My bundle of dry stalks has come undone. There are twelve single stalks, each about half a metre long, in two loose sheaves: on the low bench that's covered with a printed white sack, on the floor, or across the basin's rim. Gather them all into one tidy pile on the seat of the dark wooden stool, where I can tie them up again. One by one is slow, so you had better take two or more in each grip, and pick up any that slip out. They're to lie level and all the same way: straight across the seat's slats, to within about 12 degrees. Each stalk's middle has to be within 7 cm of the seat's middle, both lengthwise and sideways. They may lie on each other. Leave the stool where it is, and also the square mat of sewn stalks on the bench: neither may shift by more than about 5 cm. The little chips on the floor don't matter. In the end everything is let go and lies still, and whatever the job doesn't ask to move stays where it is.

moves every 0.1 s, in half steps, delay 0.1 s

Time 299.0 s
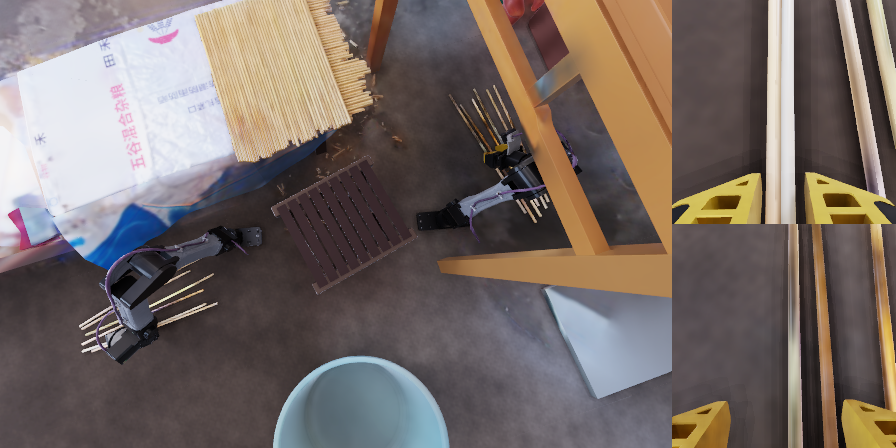C582 R653753356462572558587506549051 L329753188440577479464498593016

R520526515495502485500 L494320608491522516490
R520520515496502488500 L501336628498526514490
R517518516496502488500 L510354638501528513490
R515518515498502488500 L517362643504530512490
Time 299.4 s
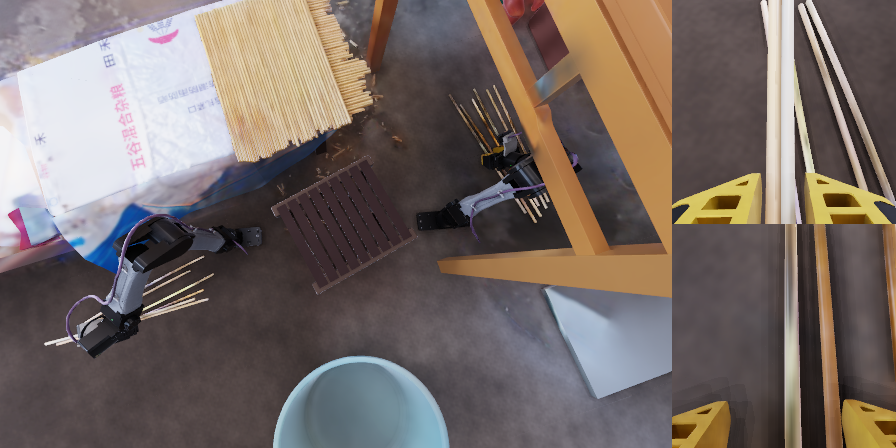C582 R654757356464574557587505549051 L328726201433571479472502596016

R514518514498502488500 L520362645504530512490
R512518514498502490500 L522356645503532514490
R512518514498502490500 L523346644500534515490
R514518514499502491500 L528342648499538517490
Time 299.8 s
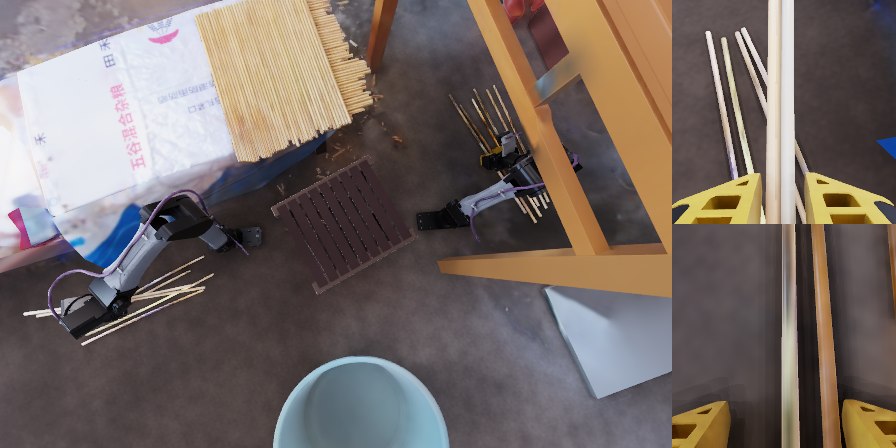C582 R654759356465575556587504548051 L331709221428569490485499599016

R512522514499502491500 L532348652500540515490
R511522511497502492460 L541360658501544513490
R510520508496502494460 L548366661504546512490
R505520504493502495469 L557376666504552512490
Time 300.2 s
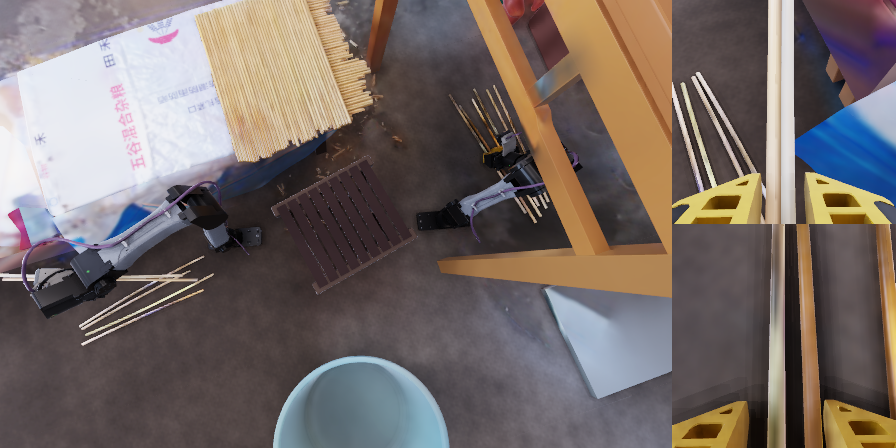C582 R655759358467574558587501549025 L333687241423564503504500600016

R501520503493502497484 L562382670504556512490
R501520503493502497485 L570396676504562510490
R503520503493502497485 L576406678505566509490
R501520503493502497490 L586420680504570506490
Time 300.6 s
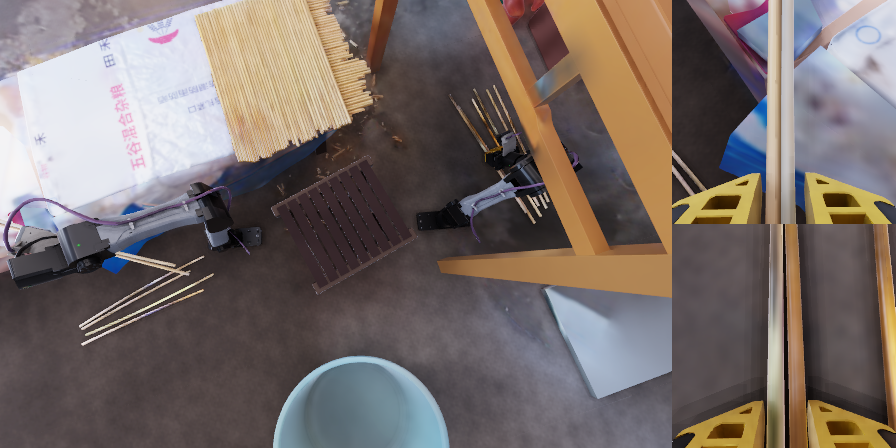C582 R655759358467574558587501549017 L338671265425561525532500595016

R501520503493502497490 L593430679504574506490
R501520503493502497490 L603444670504574506490
R501520503493502497490 L607454659505574504490
R501520503493500495490 L616460648507572505490
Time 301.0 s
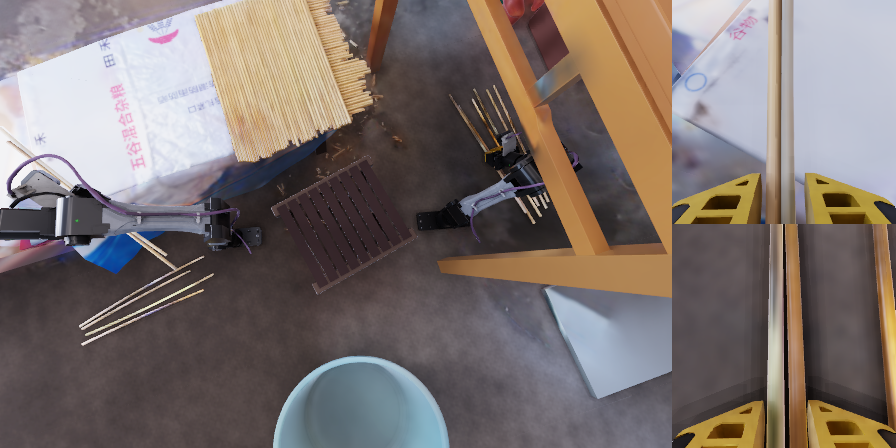C582 R655759358467574558588501548017 L349663294441560554568500573016

R501520503493500495490 L621460637507568505490
R501520503493500495490 L627462622508564506490
R501520503493500495490 L629460612511560509490
R501520503493500495490 L631452597518556509490
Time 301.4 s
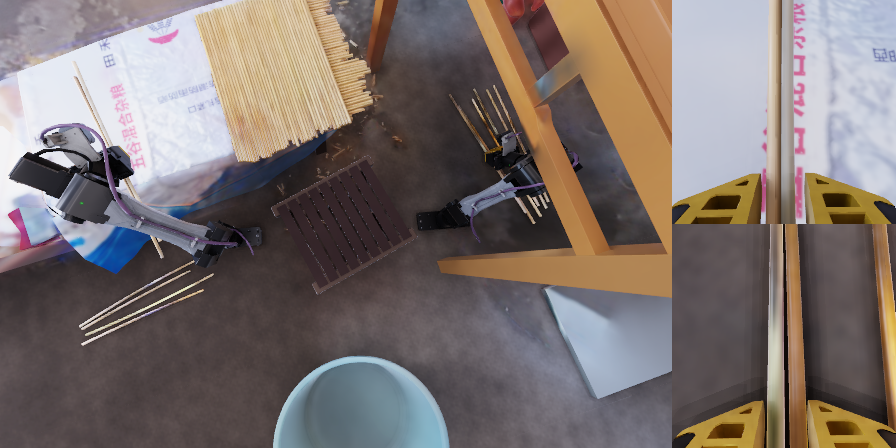C582 R655759358467574558588501548017 L369661319473561575594498535016

R501520503493500495490 L631444591523552512490
R501520503493500495490 L634438579528548510490
R501520503493500495490 L637436572531546509490
R502520501493500495490 L640436558533542505490
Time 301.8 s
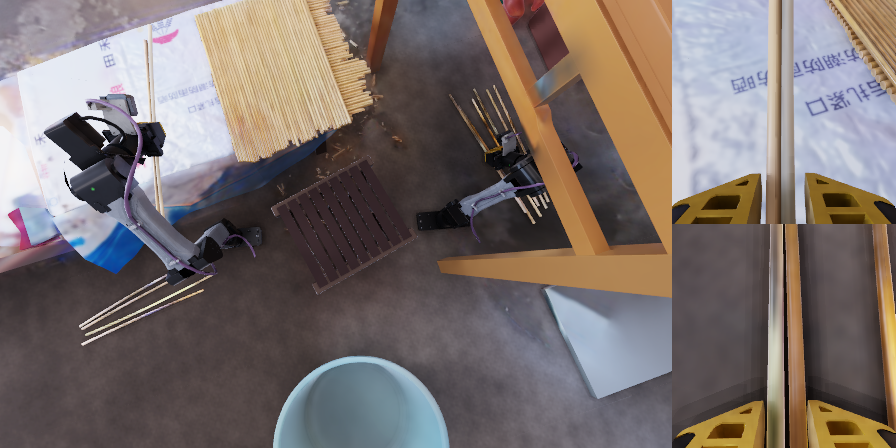C582 R655759358467574558588501548017 L394658335504557582600498497016

R502520501493500495490 L644440551532540502490
R501520503493500497490 L646446534527536498490
R502520501493500497490 L647448526526532495490
R502520501493500495490 L648456509520528493490
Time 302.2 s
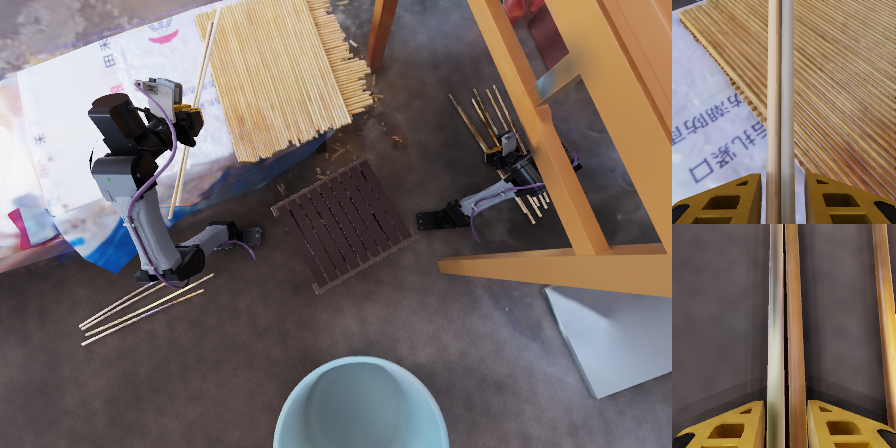C582 R655759358467574558588501548017 L422654342530551580594501465016

R502520501493500495490 L648458494518524492490
R501520503493500495490 L641464472513520495490
R502520501493500495490 L637466457509516495490
R502520501493500497490 L625468439506512496490
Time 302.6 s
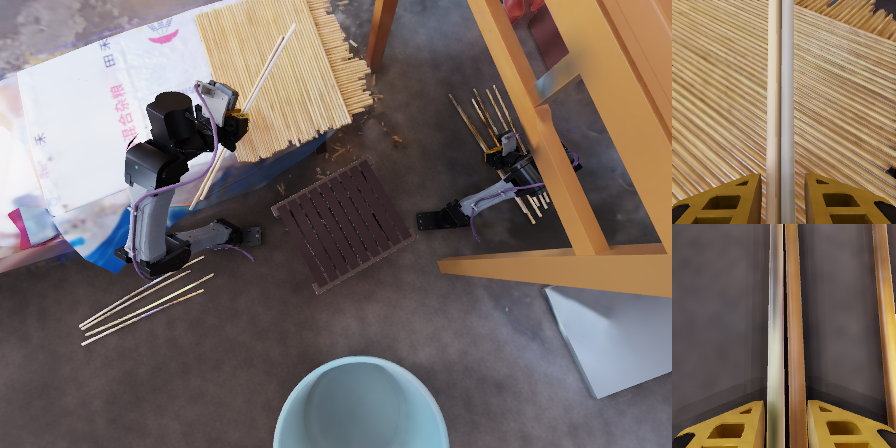C582 R655759358467574558588501548017 L452656338548553570581502442016

R502520501493500495490 L615472426502510496490
R502520501493500495490 L601488412496508500490
R502520501493500495490 L593502406492506503490
R502520501493500497490 L585518399489504506490
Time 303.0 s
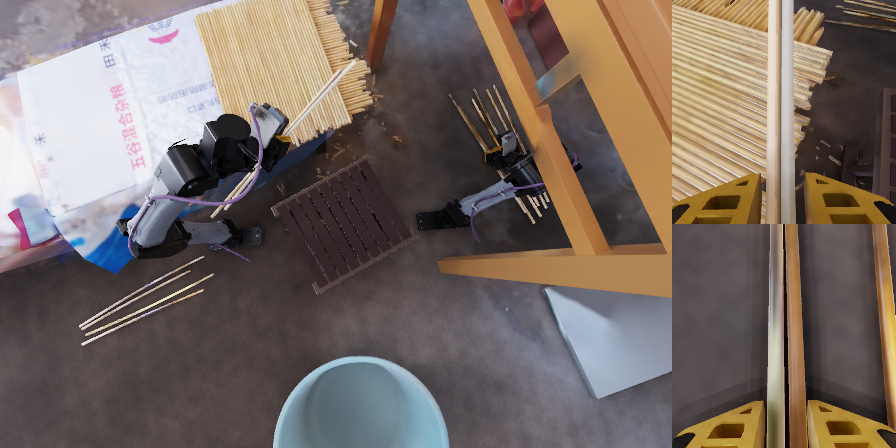C582 R655759358467574558588501548017 L476657323557558558569503428016

R502520501493500497490 L578524394488504508490
R502520501493500497490 L573530392488504508490
R502520501493500495490 L571532391489504506490
R502520501493500495490 L565534395489504506490
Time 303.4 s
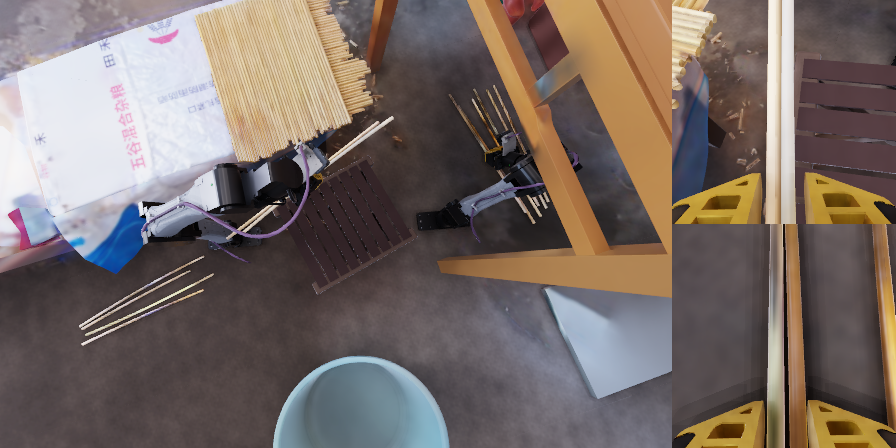C582 R655759358467574558588501548017 L494666303557568546559504420016

R502520501493500497490 L564534399490506504490
R502520501493500497490 L557528413493504501490
R502520501493500495490 L551522424494504498490
R502520501493500495490 L539510443496500494490
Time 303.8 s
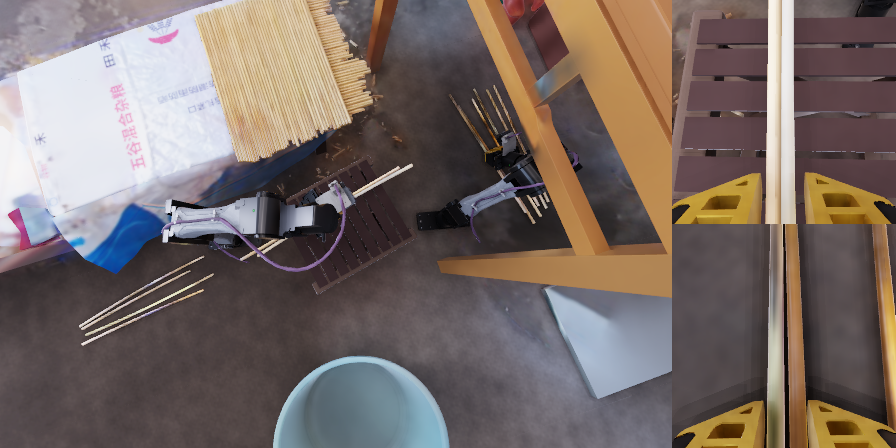C582 R655759358467574558588501548017 L506678284554576535551504414016

R502520501493500497490 L534498455499500491490
R502520501493500497490 L523482477501496487490
R502520501493500495490 L516470493502494486490
R502520501493500495490 L509462504502492484490
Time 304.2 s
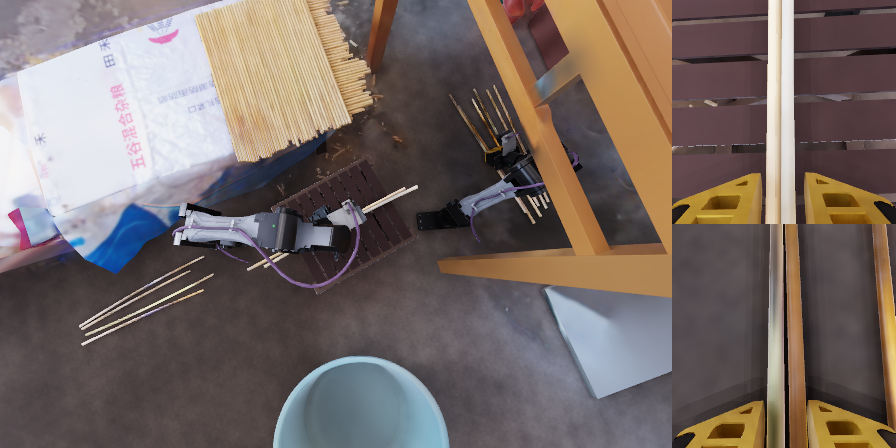C582 R655759358467574558588501548017 L510683276552579532547504412016

R502520501493500495490 L506460507502492484490
R502520501493500497490 L506464507502492484490
R502520501493500497490 L506466507502494484490
R502520501493500497490 L505468504502494486490
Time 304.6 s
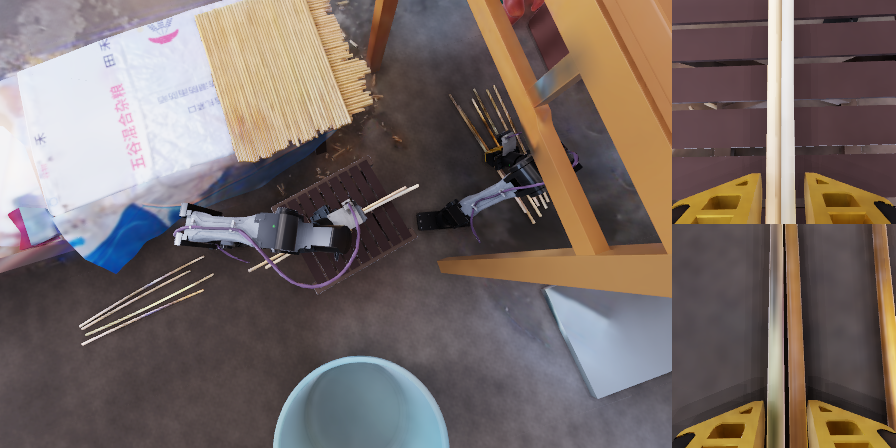C582 R655759358467574558588501548016 L511682277553578533548504413016

R502520501493500497490 L504472502501496487490
R502520501493500497490 L500478500501498492490
R502520501493500495490 L498486499
R502520501493500495490 L496492500
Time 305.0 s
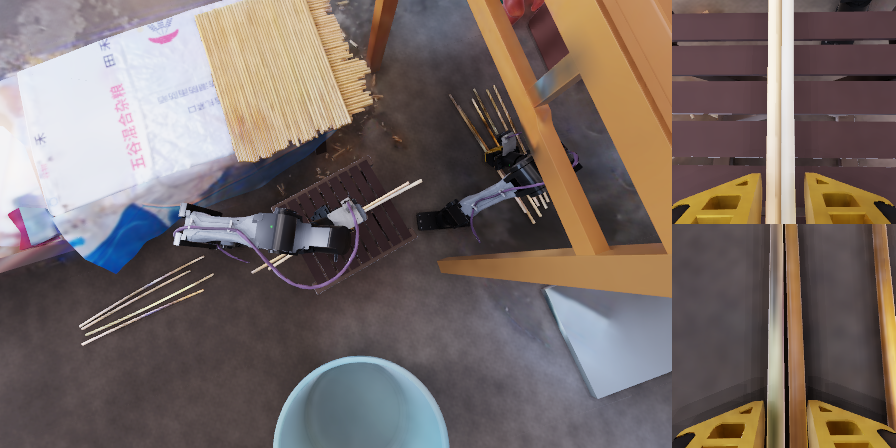C582 R655759358467574558588501548016 L512680277556575535551502414016

R502520501493500497490 L496494500
R502520501493500497490 L496496498
R502520501493500497490 L496496498
R502520501493500497490 L496496498
R502520501493500495490 L496496500
R502520501493500497490 L496496500
R502520501493500497490 L496496500
R502520501493500497490
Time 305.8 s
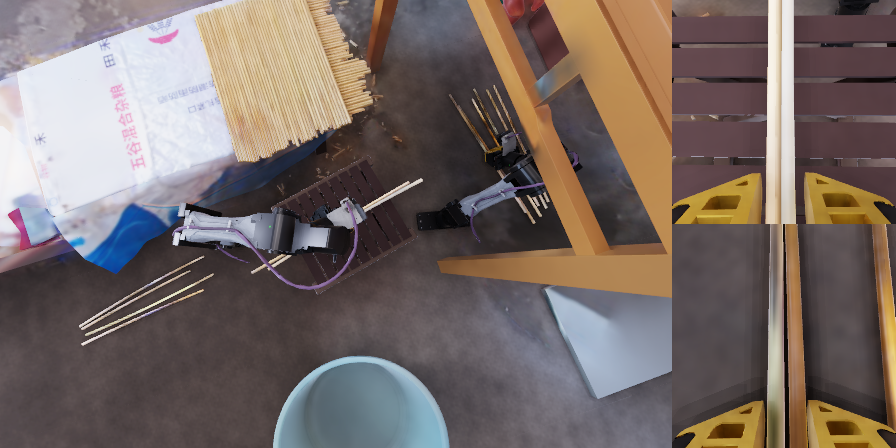C582 R655759358467574558588501548016 L512679277556575535551502414016

R502520501493500497490
R502520501493500497490
R502520501493500497490
R502520501493500497490
R502520501493500497490
R502520501493500497490
R502520501493500497490 L510514498
R502520501493500497490 L517526496
R502520501493500497490 L526542494
R502518501493500495490 L534560492
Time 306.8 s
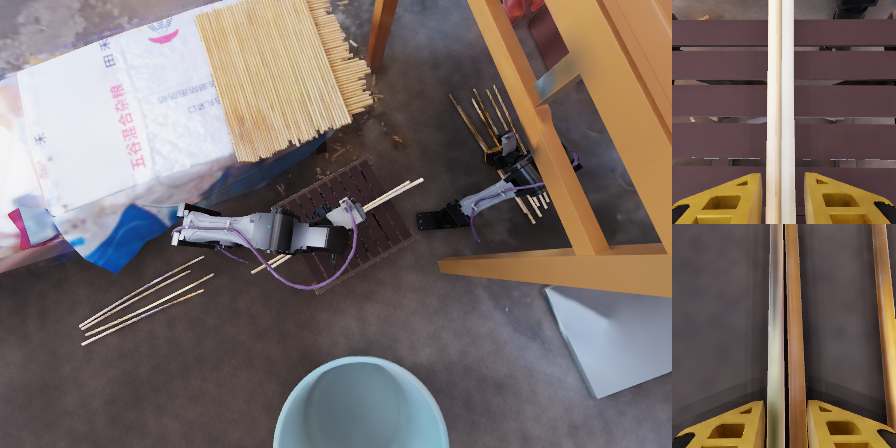C582 R655759358467574558588501548016 L512679277557574535551501414016

R502520501493500497490 L531564493
R502520501493500497490 L528560494
R502520501493500497490 L522548494
R502520501493500497490 L517536496
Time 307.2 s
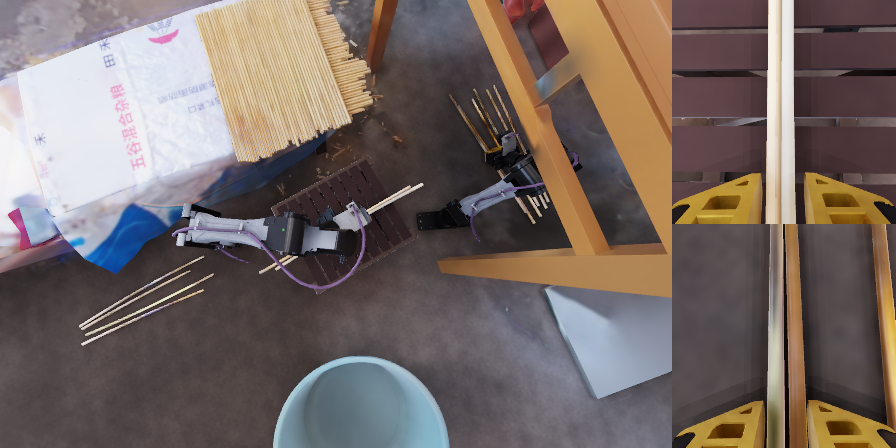C582 R655759358467574558588501548016 L515688276555576535550503414016

R502520501493500497490 L510518496498500495514
R502520501493500497490 L506508496500500496513
R502520501493500497490 L503504497499500497511
R502520501493500497490 L501506498
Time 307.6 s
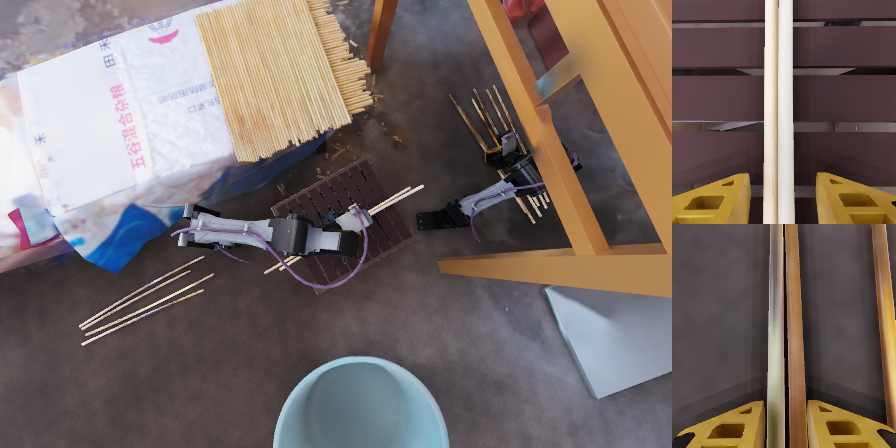C582 R655759358467574559588501548016 L517690276556575535550502414027

R502520501493500497490 L501510498
R502520501493500497490 L501510498
R502520501493500497490 L501510498
R502520501493500497490 L498510499
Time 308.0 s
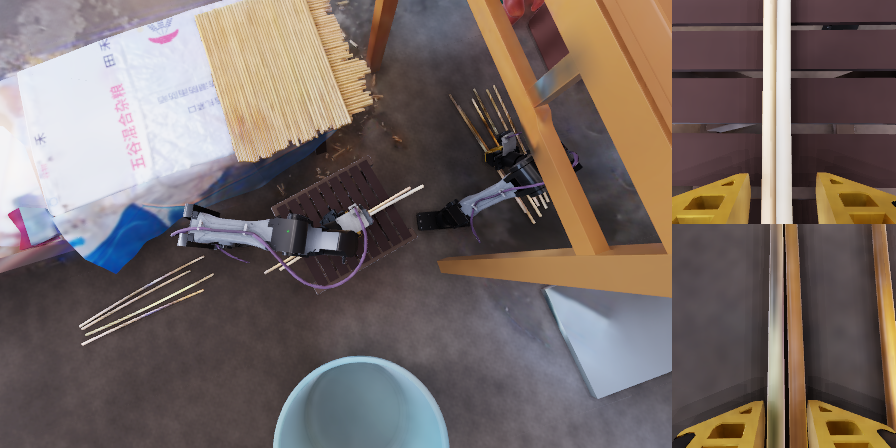C582 R655759358467574559588501548016 L517690276557575535550502414027

R502520501493500497490 L498486499
R502520501493500497490 L497466501
R502520501493500497490 L488436519502496496500
R502520501493500497490 L477424534502492494500
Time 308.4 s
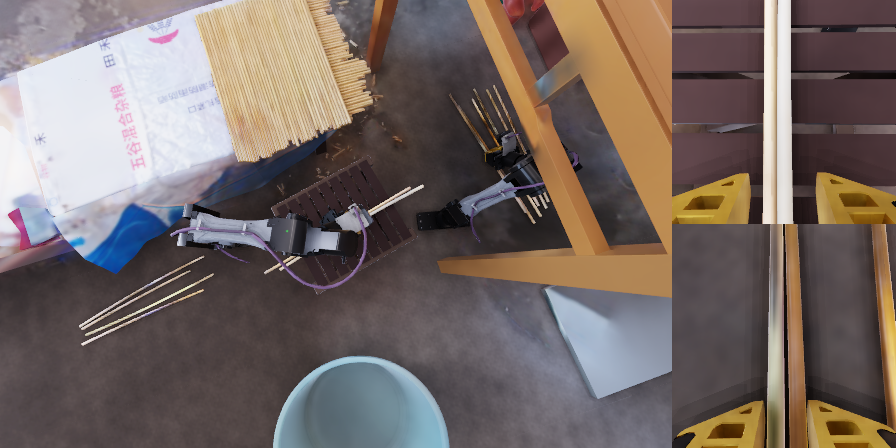C582 R655759358467574559588501548016 L517687276558574534550501414027

R502520501493500497490 L448438569504482500500
R502520501491500496490 L422446600507474503500
R502520501491500496490 L392446626510466502505
R502520501493500497490 L372436631510462498505
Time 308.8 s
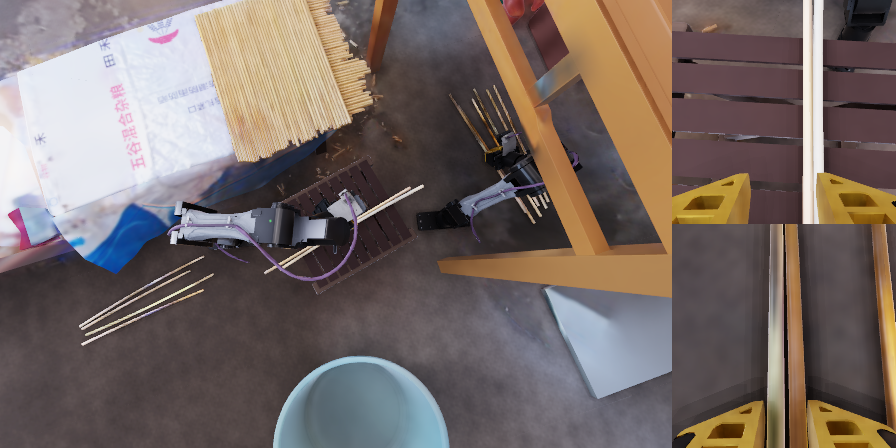C582 R655759358467574559588501548016 L512678284559571539557498418028

R502520501493500497490 L359444621509462499508
R502520501491500496490 L353462615509460504505
R502520501491500496490 L352478601509460510507
R502520501493500497490 L351484594507458514505
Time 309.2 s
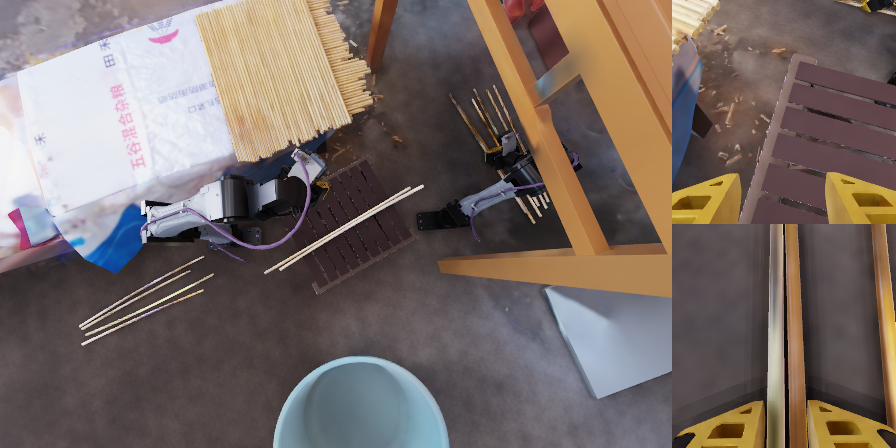C582 R655759358467574559588501548016 L491665303555564553573494432037

R502520501493500497490 L345484583507456514508
R502520501491500496490 L337484575505454513506
R502520501491500496490 L328486561505452513508
R502520501491500496490 L325488551504450512505
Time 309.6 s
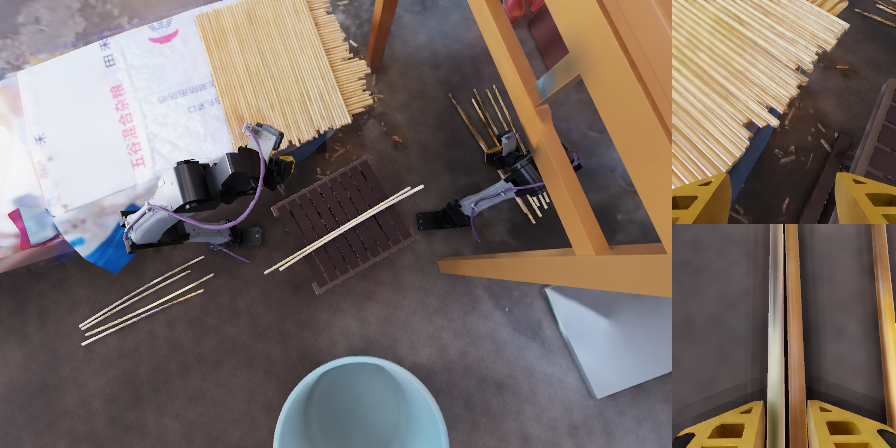C582 R655759358467574559588501548016 L467659317541561567587494451047

R502520501493500497490 L322492539501446513507
R502520501491500496490 L322496532498444514505
R502520501491500496490 L322502522496440516500
R502520501491500496490 L323502514496438514500
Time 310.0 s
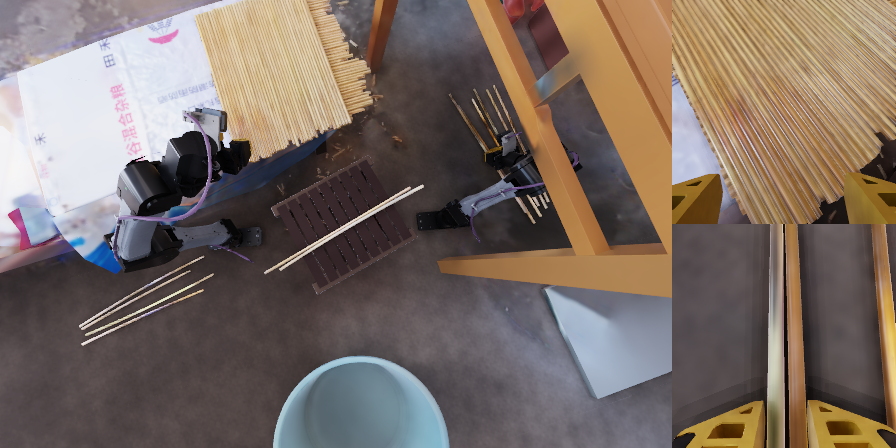C582 R655759358467574559588501548016 L439655324519560578598494481054

R502500501493500497490 L324502501495436513500
R502482501494500498490 L326506493494436510500
R497448501 L335514481488438508500
R492416503496498498490 L346522475487442505500
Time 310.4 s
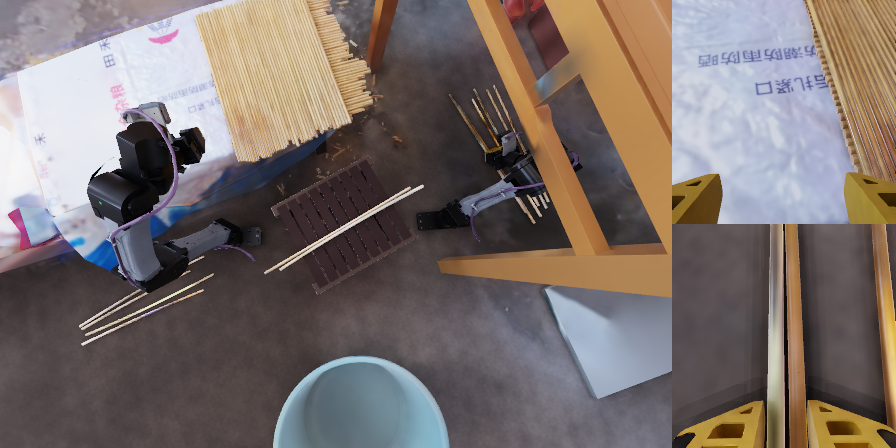C582 R655759358466574558588502548016 L408654325482558579597496524054

R470378509499494497490 L359526465484446502500
R454346518507490494490 L366522462487450499500
R423332518509484495490 L375512451492452499500
R404334512507482499490 L379506441494454498500
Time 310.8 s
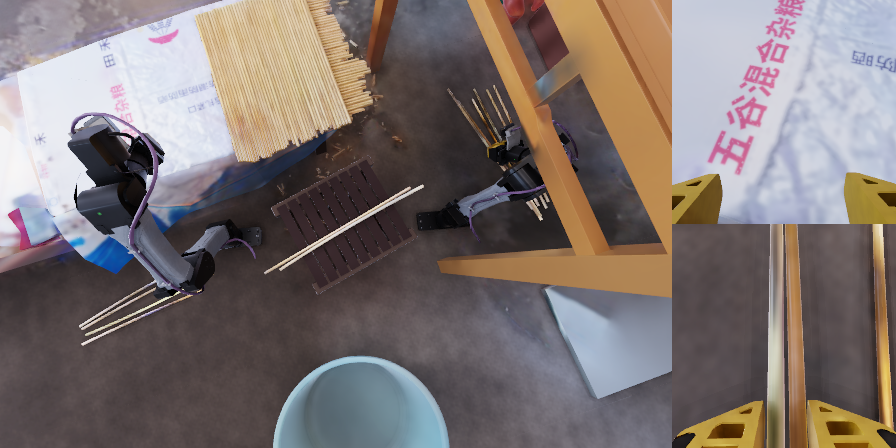C582 R650746359464575556585503552016 L380657315450562560576499564055

R387338505505480504490 L390504426496454498500
R381342500506480507490 L392504416496454498500
R376342492507480509490 L399512409496456498500
R372342486509480510490 L402520401497456497500
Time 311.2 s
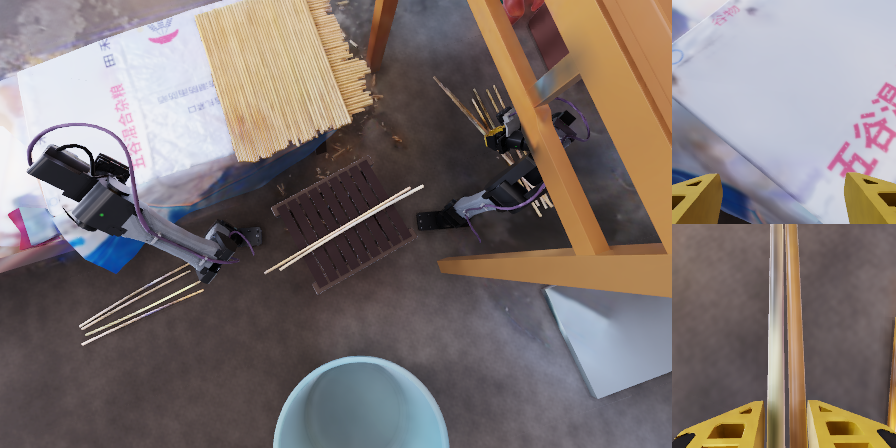C582 R635725360457574552578501563016 L361657297431563535545500589055

R368342480510478513490 L412534392499460497500
R365342475512476514490 L416544389499462497500
R362346467513474516490 L424560386500468500500
R360350462514472519490 L426568387501472503500
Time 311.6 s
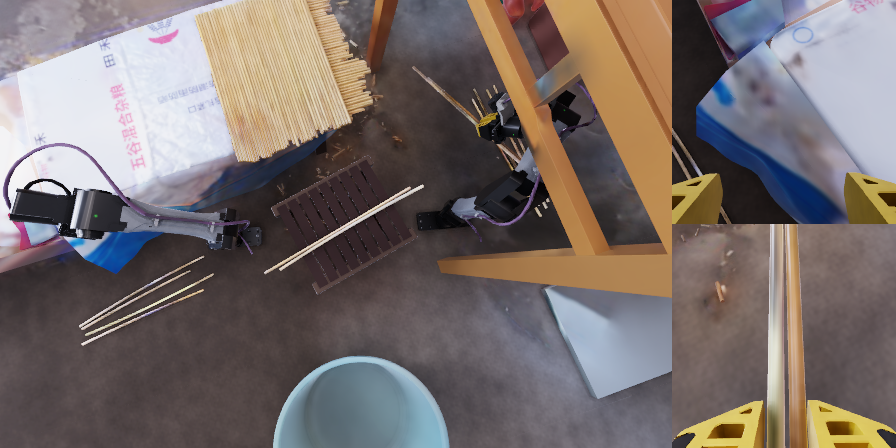C582 R616705360448572547568501573016 L348665275426567509512500599055

R355358453513468521490 L434576386500476506500
R353362448514466523490 L442572389500480511500
R348372437514462523490 L450574391498484514500
R346380432514460523490 L451578389496486516500
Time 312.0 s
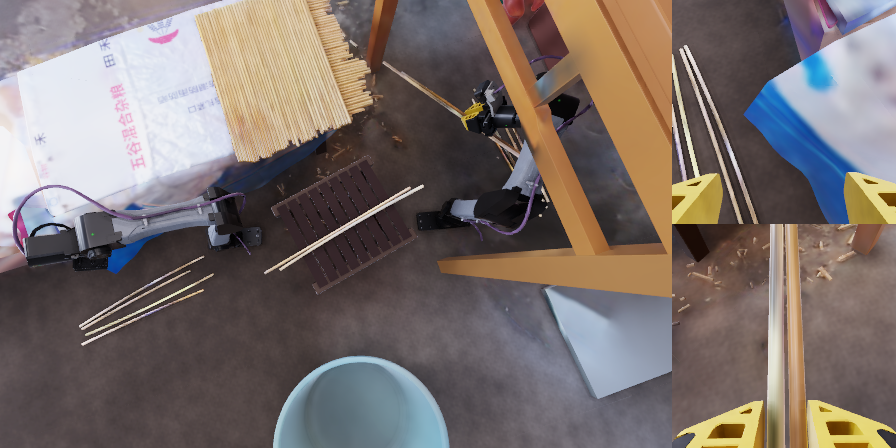C582 R595688356435566538552502586016 L341682254430571493489499599055

R340398425513454521490 L454586390496488516500
R341414423511450520490 L457588389494488515500
R344440422512448514490 L458592387494488515500
R348456428513448510490 L457600385495488513500
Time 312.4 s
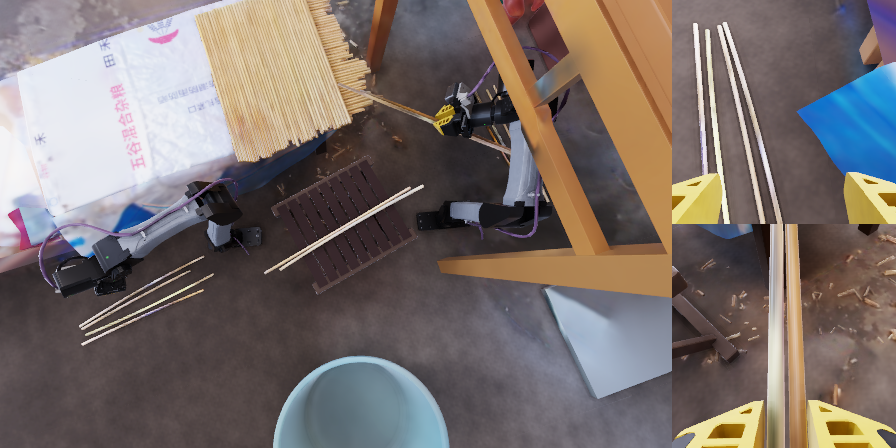C582 R569679345423561515524506597016 L339700237431570483474499597055

R351468432518450503490 L458610387495490511500
R357480439520452498490 L460612388494490510500
R360484442520460493490 L463610391493490512500
R363480443522466494490 L464606394490490513500
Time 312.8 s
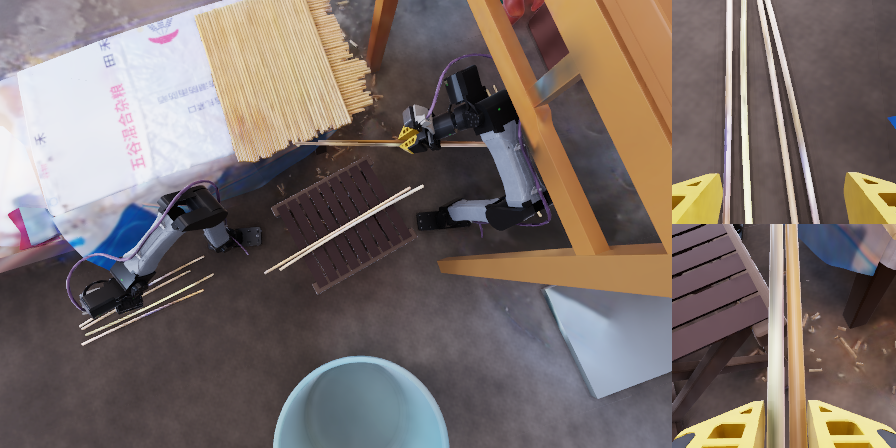C582 R544679328424563486488508599016 L336721220434571476463498593055

R371466429524472495490 L465594406490492513500
R375452420523478497490 L466582415490494513500
R384448409522482498490 L469562429491496511500
R392450401518486499490 L473552439492496510500
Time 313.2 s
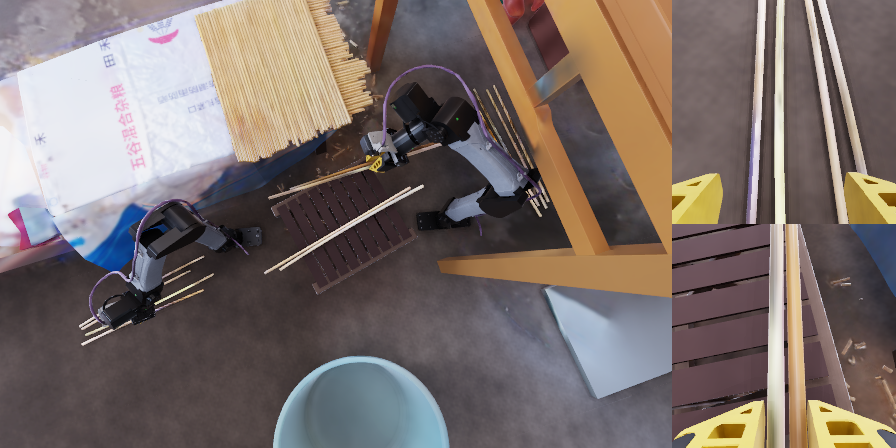C582 R523680312435571471464506593016 L333739208436570470457499590055

R407466396514490497490 L483530458494498508500
R417476397510494498490 L490518472497498507500
R436490409507498499490 L499512482
R446496421506500502490 L500516489
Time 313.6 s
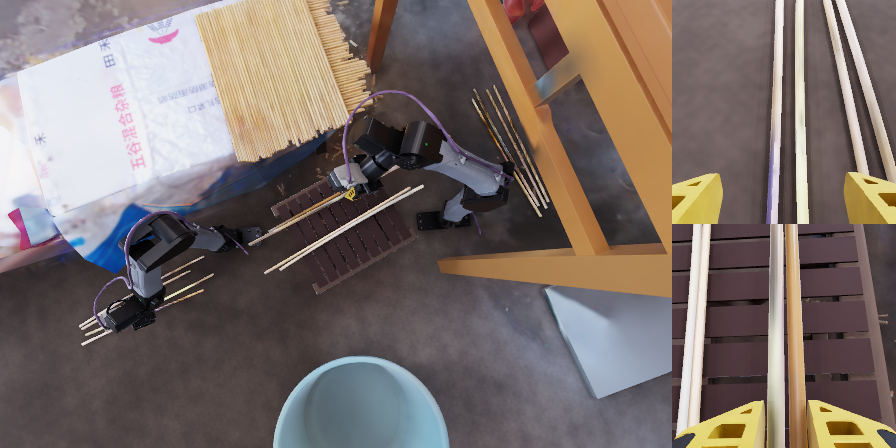C582 R508679292445576465451504587016 L330742203433566466456501590055

R456494443506502507490 L503520493
R457488456505502513490 L505522493
R462474478506504518490 L504520495
R466468494504506521490 L502514501
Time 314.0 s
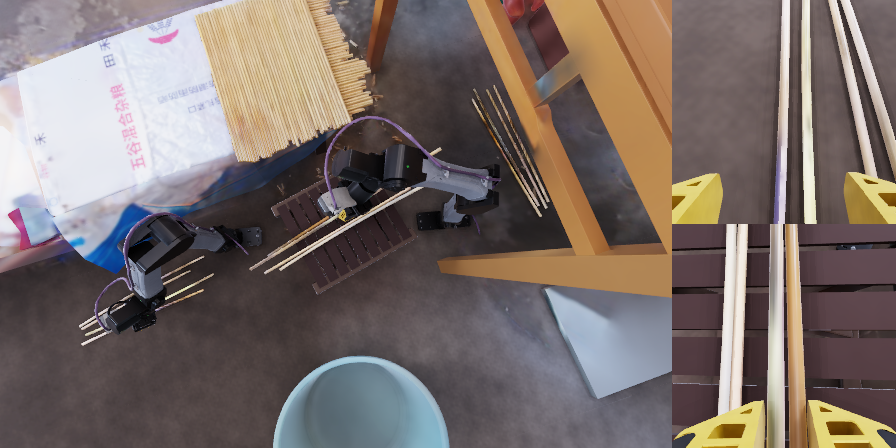C582 R504684281452580463448508585016 L331743202433566465455501589055

R471466503504508521490 L498504504
R472464506504506521490 L496500505
R474466505504506521490
R475466503505506519490
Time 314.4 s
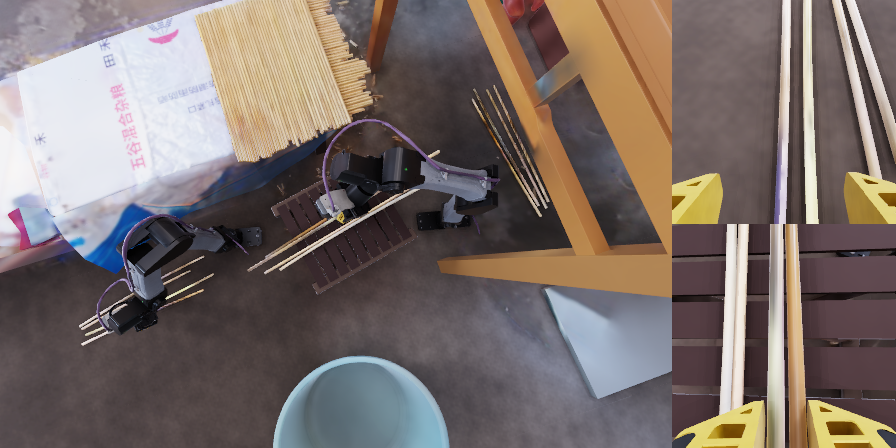C582 R503684281451579464449507586016 L331744202433567466455500589055

R478468502503504519490
R485470500502502516490
R491474501502500512490
R497478501501500509490
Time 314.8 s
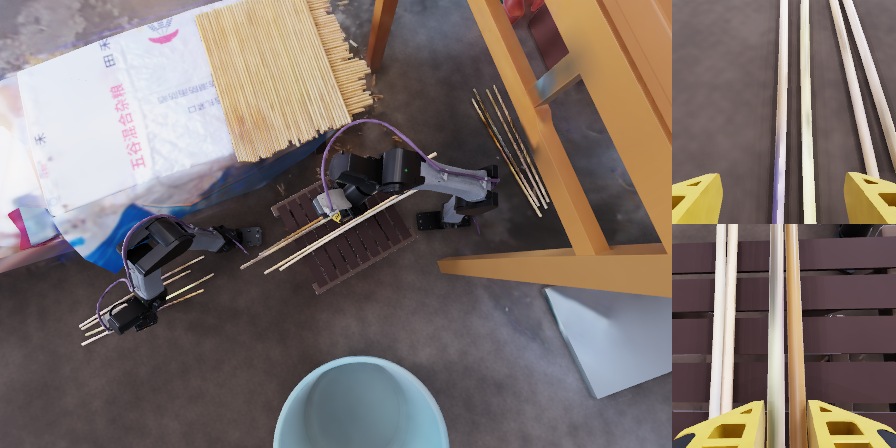C582 R500682281447577466450504587016 L331744202433566467456500590055

R503480499501500507490
R503484499
R505486498
R507486499
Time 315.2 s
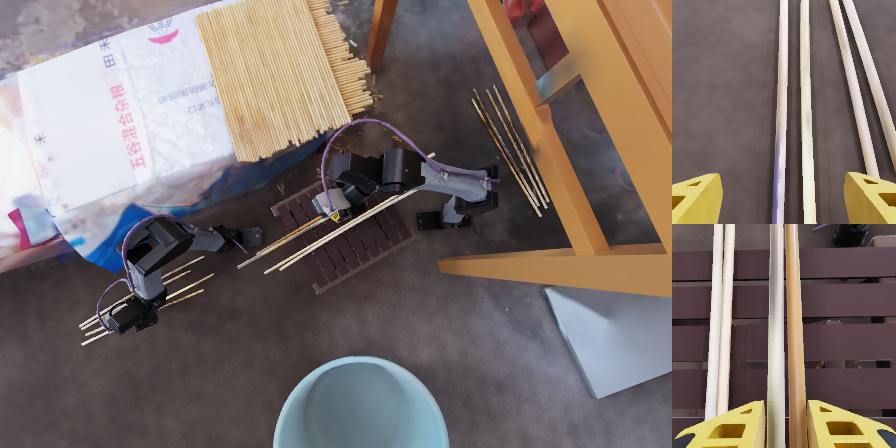C582 R500682281445577467450502587016 L331744202433566467456500590055

R507488499
R504490500
hold
hold
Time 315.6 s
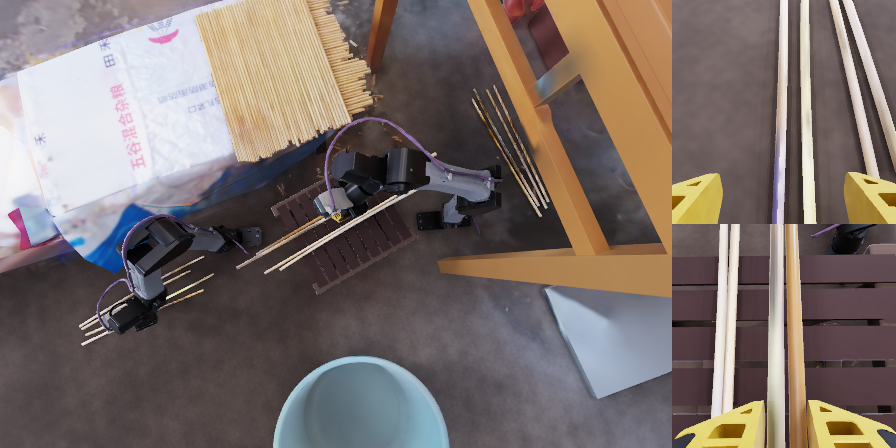C582 R500679281443575467450501587016 L331744202433566467456500590055

R500508500
R500508500
R500508500
R500508500
R500506500
R500508500
R500508500
R500520494 L492512499503502493500
R500532489 L482524497506504485500
R499546487 L476540496508504480500
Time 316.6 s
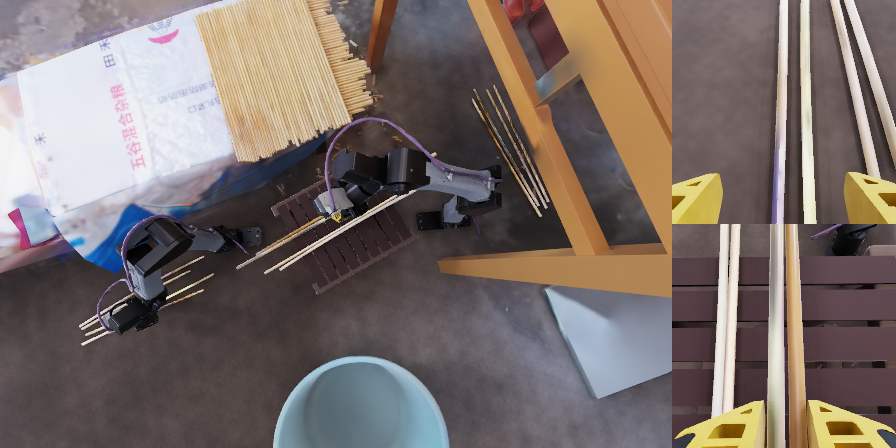C582 R500681280444576467450501587016 L331746202434568468456499590055

R495542485 L471546497507506477500
R491534490500502506490 L482550501505504478500
R490526494501502509490 L491550501503502482500
R487518499500502511490 L500538500499502487500
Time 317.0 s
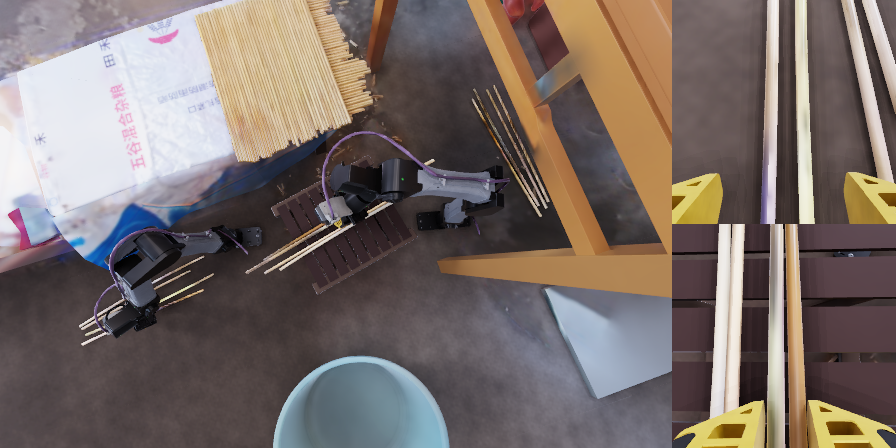C582 R501690278448578466449503586016 L327753201439575473457497590055

R491514501501502509490 L499524497498502490500
R493512501500502504514 L496512494494502493500
R495508502499502502513 L494508493493502495500
R497508503500502500511 L492508492493502497500
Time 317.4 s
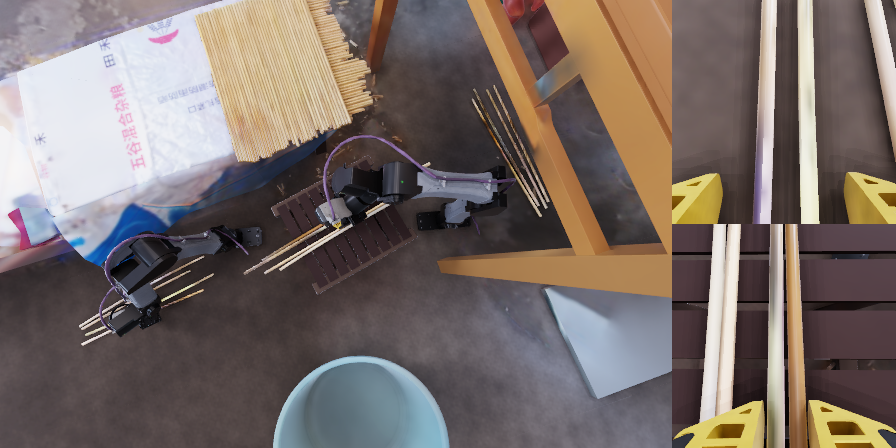C582 R501692278445576466449501586022 L327758202442578475457496590055

R497506501 L493512495493502497500
R497486503 L495516496493502495500
R498468504 L498520499496502494500
R505442519498506504500 L501520503497502492460
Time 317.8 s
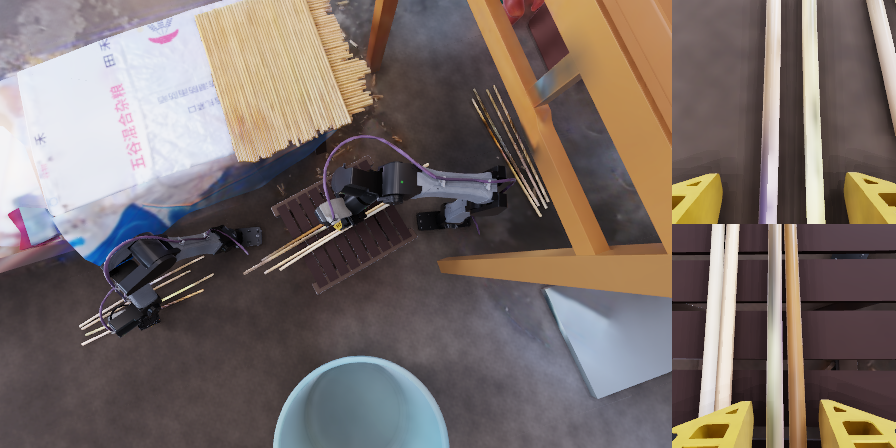C582 R500691278444575466449501586028 L326759201441576473457498590055

R515432537497508503500 L502520505499502493460
R538458576495516496500 L505518509499502491464
R560478611492524492500 L504518510501502492484
R587494629492528492505 L504518510501502492485
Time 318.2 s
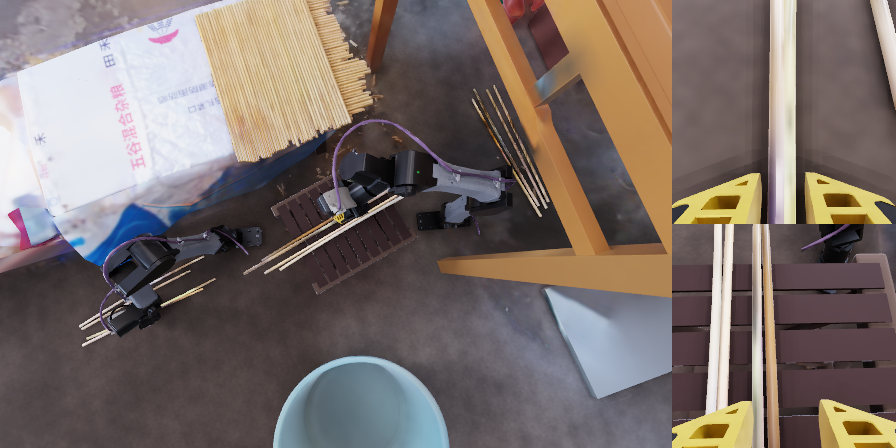C582 R501679285437571470455498589028 L326759200440575472456499590016

R608490627493526497505 L506518511501502492485
R622494613494522500507 L507518509501502492485
R622502607494522500505 L507518509501502492490
R624518599493522497508 L507494509502502494490
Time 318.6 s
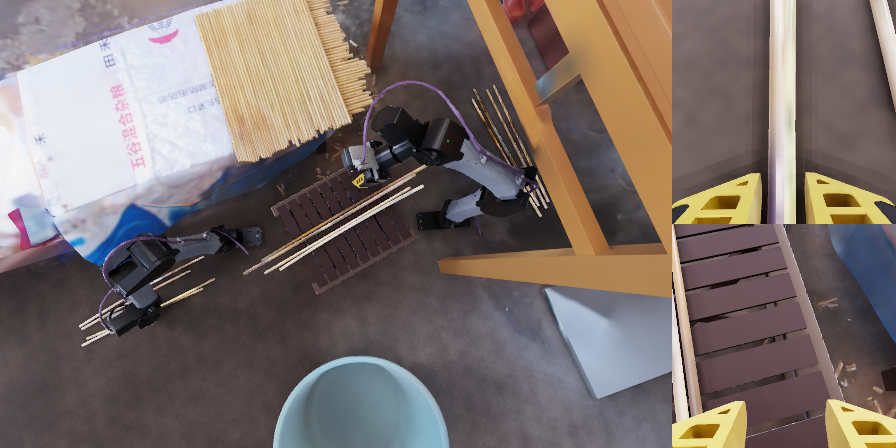C582 R516676309431571485477498597036 L325759200441575471456500590016

R624526592491522496505 L509470510502502494490
R626532587493522497507 L509434519503504497490
R629534581493522497505 L509394525500506500490
R630540573493520497508 L512354550498512506490
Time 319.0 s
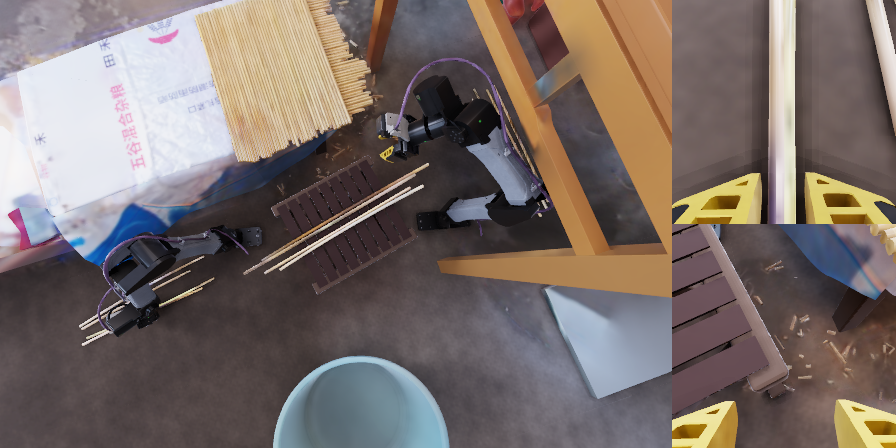C582 R537679330430571500499499600045 L326757201442577473457499590016

R628544568492520499505 L508324564493518512490
R627554559491520501507 L509304582491524518490
R625558554493520501505 L512300596492530520490
R626560546494520504500 L521308611494534519490
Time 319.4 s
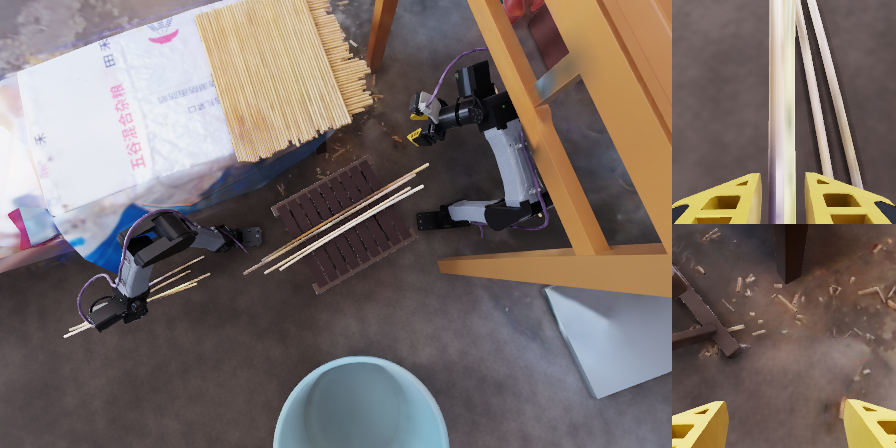C582 R559686346433573515521500598054 L328736211439575476464501593016

R625558543496520505500 L528316620497536518490
R626562535497520507500 L533322629499538517490
R624564530497520507500 L539326635499540517490
R624572525496520509500 L545332642499544517490
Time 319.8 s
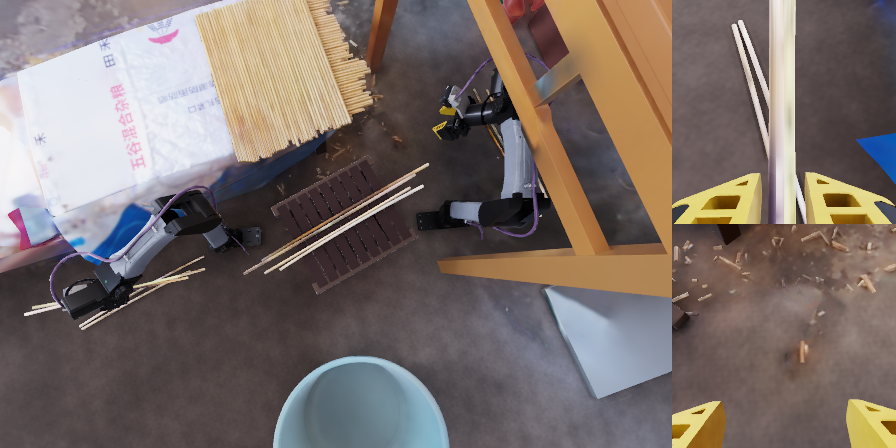C582 R583696356439574528541499591055 L330710227430570484479502598016

R625574528498522510500 L551338649502548516490
R628580525501522513500 L557346656503552514490
R629580523504522512500 L563354660504556512490
R629580519505522513500 L574370671504564510490
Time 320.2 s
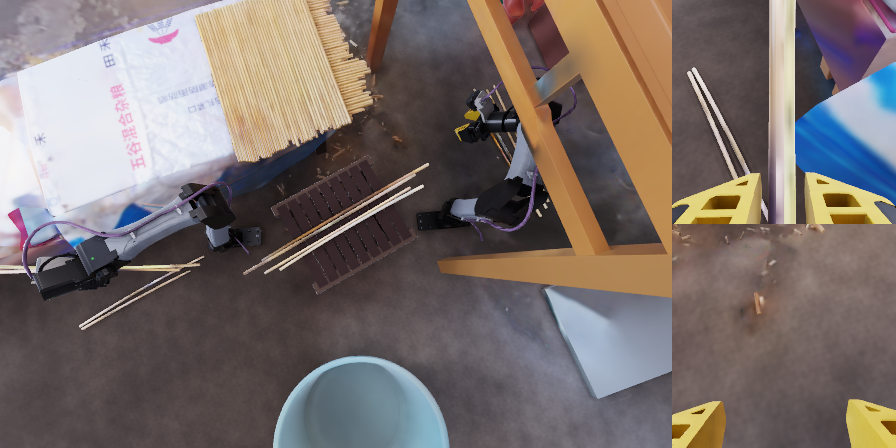C582 R607708360445575538558501581055 L334686247424565500502502600016

R629580517508522512500 L583380677505570509490
R632580511510522513500 L593400683506576507490
R632580509510524513500 L601416685507582505490
R632580505512524514500 L609440677506584502490
